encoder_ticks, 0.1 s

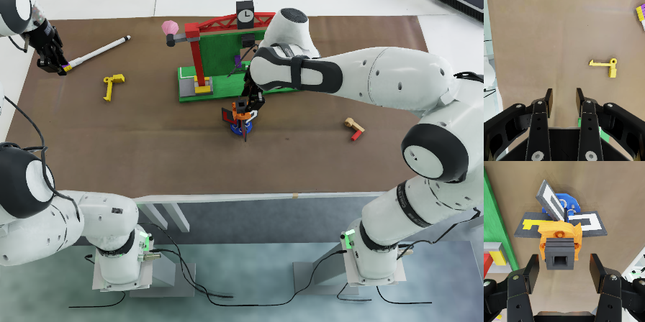R joints 19 -3 21 -128 24 132 107, 387 -3 164, -7 33 -94, -99 -14 2, 60. L joints -9 -26 17 -124 6 99 -86, 411 520 318, 0 -1 -100, 100 7 0, 35. Camera -249 16 1089, 42 0 -91, -2 -100 -1
2260,2014,2285,596,2324,3549,3270,60,1942,1750,2244,641,2121,3178,1071,35

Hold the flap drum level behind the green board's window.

2263,2034,2292,589,2324,3589,3270,61,1942,1750,2244,641,2121,3178,1071,35
